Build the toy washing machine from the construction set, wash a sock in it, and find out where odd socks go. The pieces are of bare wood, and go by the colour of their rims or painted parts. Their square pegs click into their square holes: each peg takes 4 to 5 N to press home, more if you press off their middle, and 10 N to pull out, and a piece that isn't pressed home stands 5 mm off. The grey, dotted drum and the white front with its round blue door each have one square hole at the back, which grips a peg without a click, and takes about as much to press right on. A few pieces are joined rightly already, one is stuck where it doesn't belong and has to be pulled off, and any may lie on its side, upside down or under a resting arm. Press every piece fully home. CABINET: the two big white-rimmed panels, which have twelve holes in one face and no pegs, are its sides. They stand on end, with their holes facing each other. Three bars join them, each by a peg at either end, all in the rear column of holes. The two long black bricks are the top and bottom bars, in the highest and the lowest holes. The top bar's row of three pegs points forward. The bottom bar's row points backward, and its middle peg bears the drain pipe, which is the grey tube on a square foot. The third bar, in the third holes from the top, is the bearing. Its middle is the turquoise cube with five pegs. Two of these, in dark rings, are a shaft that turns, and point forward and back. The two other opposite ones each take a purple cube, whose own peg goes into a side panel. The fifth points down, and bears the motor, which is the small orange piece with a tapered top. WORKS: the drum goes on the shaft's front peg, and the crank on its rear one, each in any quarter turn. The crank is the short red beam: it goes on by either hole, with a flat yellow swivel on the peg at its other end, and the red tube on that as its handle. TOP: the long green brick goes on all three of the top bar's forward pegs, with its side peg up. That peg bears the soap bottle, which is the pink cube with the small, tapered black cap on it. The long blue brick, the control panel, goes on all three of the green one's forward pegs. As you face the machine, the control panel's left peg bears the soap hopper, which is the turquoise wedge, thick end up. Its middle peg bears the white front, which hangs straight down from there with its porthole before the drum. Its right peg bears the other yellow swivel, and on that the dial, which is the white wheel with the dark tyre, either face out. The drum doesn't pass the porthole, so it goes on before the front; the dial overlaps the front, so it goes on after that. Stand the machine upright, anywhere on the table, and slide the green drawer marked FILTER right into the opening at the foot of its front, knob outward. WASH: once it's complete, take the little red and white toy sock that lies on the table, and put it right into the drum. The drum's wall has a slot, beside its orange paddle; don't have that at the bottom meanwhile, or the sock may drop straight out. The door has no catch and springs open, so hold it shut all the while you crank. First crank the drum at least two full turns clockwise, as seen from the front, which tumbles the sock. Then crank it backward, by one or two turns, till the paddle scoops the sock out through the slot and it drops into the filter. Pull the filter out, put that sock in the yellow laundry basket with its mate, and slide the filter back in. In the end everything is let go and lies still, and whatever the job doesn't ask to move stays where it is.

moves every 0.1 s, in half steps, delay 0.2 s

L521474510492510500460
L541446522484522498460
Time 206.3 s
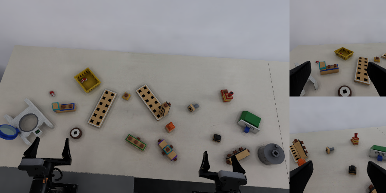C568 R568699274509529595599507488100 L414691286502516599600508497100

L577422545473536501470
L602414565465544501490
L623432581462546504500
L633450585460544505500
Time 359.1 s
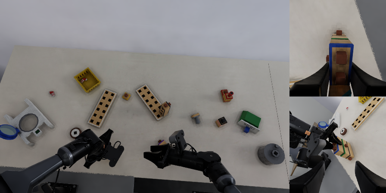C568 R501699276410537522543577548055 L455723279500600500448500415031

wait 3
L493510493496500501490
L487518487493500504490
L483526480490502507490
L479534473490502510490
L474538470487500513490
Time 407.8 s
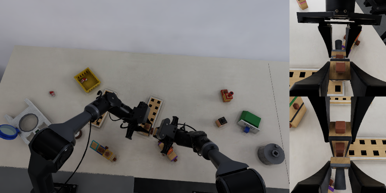C568 R511728300434571525535500593031 L503719302567570474465500406031

R499508496
R499506499
R499504499
R500504497
R499502499
hold
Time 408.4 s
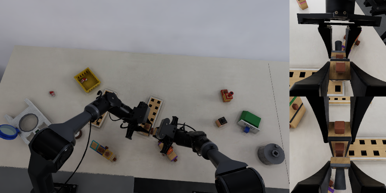C568 R510728300434571525536500593031 L503719302567570474465500406031

R497502500
R496502501
R496502501
R494500503
R493500501
R493498501
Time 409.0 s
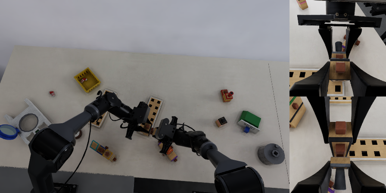C568 R510728300435571525536500593031 L503719302567570474465500406031

R493496501
R493496501
R493496501
R493496501
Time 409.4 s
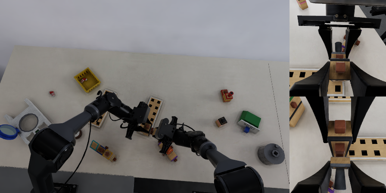C568 R510729300435572525536500593031 L503719302567570474465500406031

R492496500
R492494500
R492494500
R492494500
R492494500
R492494500
R492494500
R493494498
R494494500
R494496500
R494496500
R494494500
R494494500
R494496500
R494494500
R494494500
R494496500
R494496500
R494494500
R494494500
R507494496
R519494490
R521494490
R526496486
R530500482
R530502482
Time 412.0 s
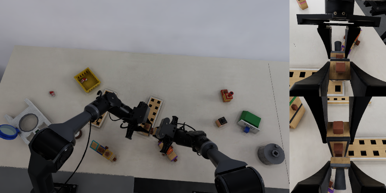C568 R510728300434571525537501593031 L503719302567570474465500406031

R527504482
R520504486
R514502486
R506502489
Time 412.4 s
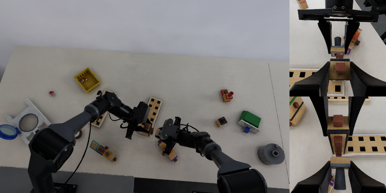C568 R513728299434570525536501593031 L503719302567570474465500406031

R500502492
R497502494
R500502494
R504502496
R507502499
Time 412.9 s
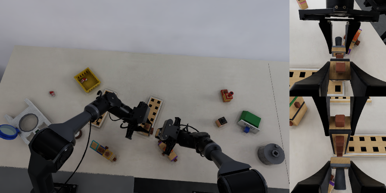C568 R513728299433570525535501594031 L503719302567570474465500406031

R508502500
R508502500
R508502500
R507502499
R507502499
R507502499
R507502499
R507502499
R507502499
R504500499
R503500497
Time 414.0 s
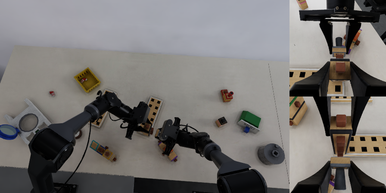C568 R513728299434571525535500594031 L503719302567570474465500406031

R501500496
R501502496
R503502497
R501502496
R501502496
R501502496
R503502497
R501502496
R501502496
R501502496
hold
R497500500
R491500503
R487500504
R486498505
R489498508
R493498510
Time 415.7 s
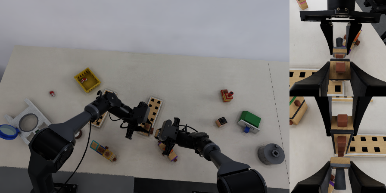C568 R512728298434571524535500594031 L503719302567570474465500406031

R494498508
R496500507
R496500507
R497500506
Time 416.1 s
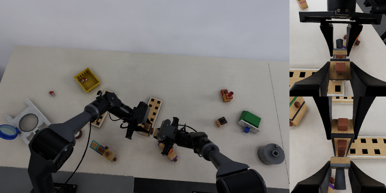C568 R511728299434571525535500594031 L503719302567570474465500406031

R498500507
R498500507
R498500507
R498500507
R497500506
R497502506
R499502504
R500502503
R500502503
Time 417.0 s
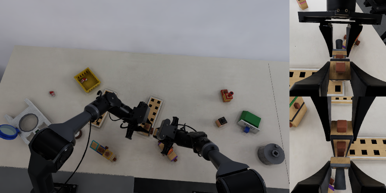C568 R511728299434571525535500594031 L503719302567570474465500406031

R500502503
R500502503
R499502501
R497502503
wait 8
R500502500
hold
hold
R497500500
hold
hold
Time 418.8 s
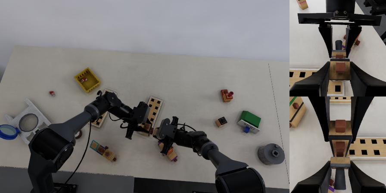C568 R511728300434571525536500593031 L503719302567570474465500406031

R497500503
R497500503
R494500503
R494500503
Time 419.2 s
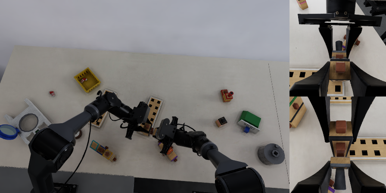C568 R510728300434571525536500593031 L503719302567570474465500406031

R494500503
R494498503
R493498501
R493496501
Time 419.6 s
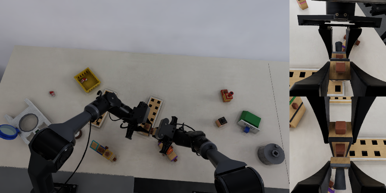C568 R510728300435572525536500593031 L503719302567570474465500406031

R493496501
R493496501
R493494501
R493494501
R493494501
R493494501
R493494501
R493494501
R494494500
R494494500
R494494500
R494494500
R494494500
R494494500
R494494500
R494496500
R494496500
R494496500
R494496500
R494496500
R509496494
R519496490
R523496489
R527498485
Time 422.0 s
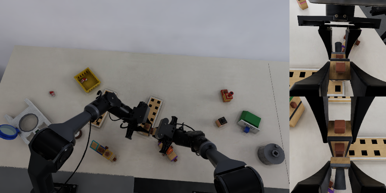C568 R510729300435572525536500593031 L503719302567570474465500406031

R531504483
R536508482
R533510482499500493490
R527510485499500493490
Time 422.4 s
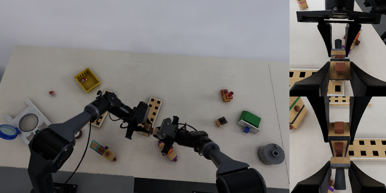C568 R511727300433569525536501593031 L503719302567570474465500406031

R523510486
R514510489
R507510490
R503510492
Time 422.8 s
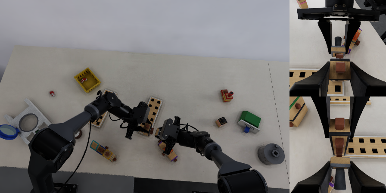C568 R513727299433570525535500594031 L503719302567570474465500406031

R507510493
R511510497
R516510499500504494490
R516510499500504494490
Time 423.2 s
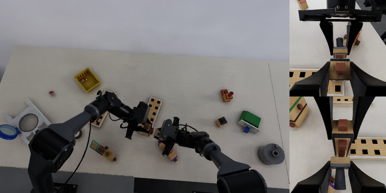C568 R511727299433570524534501594031 L503719302567570474465500406031

R516510499500504494490
R516510499500502494490
R517510497500502494490
R517510497500502494490
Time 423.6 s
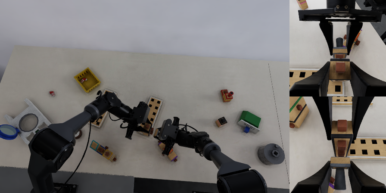C568 R511727299432570524534501594031 L503719302567570474465500406031

R516510496500502494490
R514510497500502494490
R514510497500502494490
R516510496500502494490
R516510496500502494490
R514510497500502494490
R514510497500502494490
R516510496500502494490
R516510496500502494490
R516510496500502494490
R516510496500502494490
R514510497500502494490
R513510496
R511510495
R510508496
R510508496
R510508496
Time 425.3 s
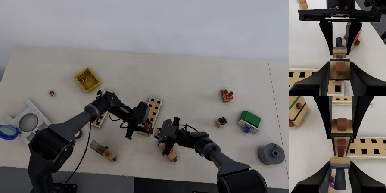C568 R512727299433570524534500594031 L503719302567570474465500406031

R510508496
R504510499
R499512501
R499512501
R501512501
R501510501
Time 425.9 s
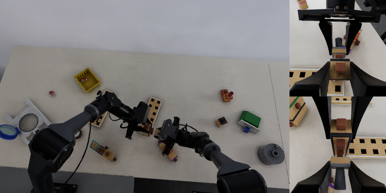C568 R512727299433570525535499594031 L503719302567570474465500406031

R503508503
R503506503
R503506503
R504506501
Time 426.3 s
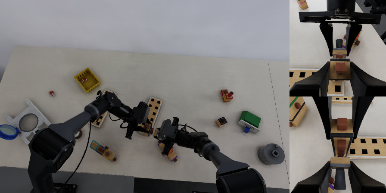C568 R511728299434570525535500594031 L503719302567570474465500406031

R504508501
R504508501
R504508501
R504508501
R504506501
R504506501
R503504500
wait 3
R497498503499502499490
R493496504
R493496504
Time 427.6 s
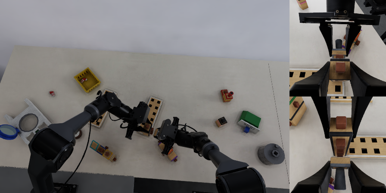C568 R511729299434571525535500594031 L503719302567570474465500406031

R496498501
hold
R497500500
R496498501
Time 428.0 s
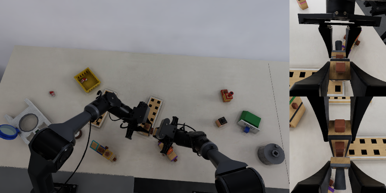C568 R510728300435571525536500593031 L503719302567570474465500406031

R496498501
R494498503
R494500503
R494500503
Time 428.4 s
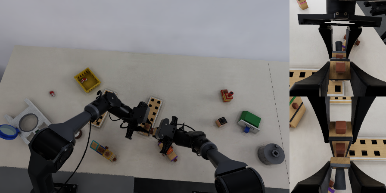C568 R510728300435571525536500593031 L503719302567570474465500406031

R494500503
R494500503
R494500503
R494500503
R494500503
R494500503
R494500503
R494500503
R496500501
R509500497
R518500493
R521500490
R526500486
R523498483
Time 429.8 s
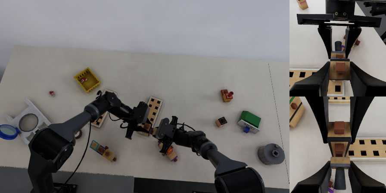C568 R510728300435572526537500593031 L503719302567570474465500406031

R520496483
R516494485
R510494487
R506494489
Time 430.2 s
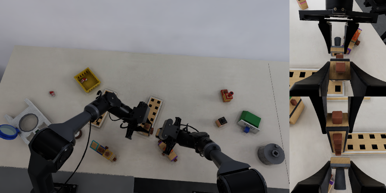C568 R514729299435572526537500593031 L503719302567570474465500406031

R497496491
R492496494
R487496496
R492496497
R493496498
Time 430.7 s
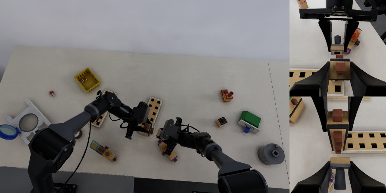C568 R514729299435572525537500593031 L503719302567570474465500406031

R497496500
R499496501
R500496500
R500496500
